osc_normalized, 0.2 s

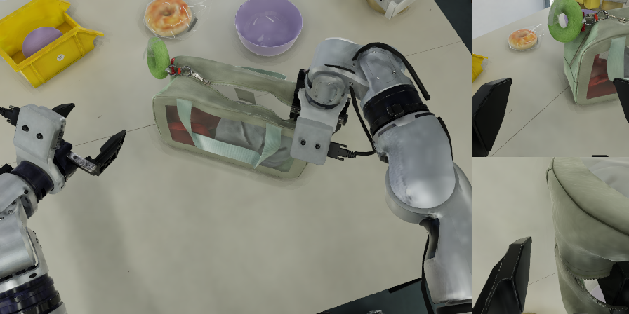R 380 -149 111, 7 -7 -99, 57 82 -2, 46. L 444 167 173, 68 -68 -28, -71 -70 -5, 82. Camera 99 62 695, 41 -12 -90, -29 -96 0

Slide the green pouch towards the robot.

[0.002, 0.005, 0.001, 0.007, -0.003, 0.000, 0.99, 0.000, 0.000, 0.000, 0.000, 0.000, 0.000, -1.00]
